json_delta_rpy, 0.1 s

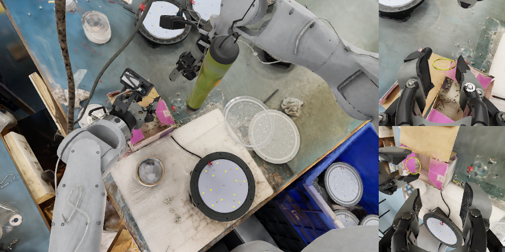R 557 -83 157, 3 53 -84, 16 -84 -52, 55. L 550 7 127, 38 -82 -42, -91 -42 0, 29. Camera 329 166 748, 14 -31 -94, -53 -82 19

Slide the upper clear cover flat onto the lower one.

{"right": {"position": {"x": -1.3, "y": -4.3, "z": -1.3}, "rotation": {"roll": -0.8, "pitch": 0.9, "yaw": -0.9}, "grip": 0.52}, "left": {"position": {"x": -1.4, "y": 5.5, "z": -0.4}, "rotation": {"roll": 0.0, "pitch": 0.2, "yaw": 1.0}, "grip": 0.20}}
